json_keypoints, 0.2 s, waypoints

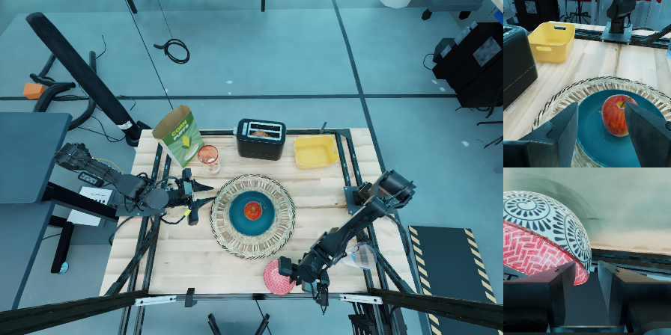R -319 -133 50, -50 37 -79, -26 -93 -27, 22. L -34 161 230, 23 -91 -35, -97 -25 0, 32. Camera -264 18 933, 42 0 -91, -1 -100 -1
{"right": {"points": [-259.2, -176.9, 144.1, -313.4, -113.3, 55.4, -324.3, -151.9, 44.2]}, "left": {"points": [-61.9, 269.6, 272.2, -59.4, 154.1, 230.5, -9.0, 167.0, 230.5]}}

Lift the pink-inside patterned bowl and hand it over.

{"right": {"points": [-259.2, -176.7, 143.8, -316.1, -123.2, 52.1, -321.3, -141.7, 46.7]}, "left": {"points": [-61.9, 269.6, 272.3, -59.9, 153.9, 230.8, -8.5, 167.0, 230.6]}}
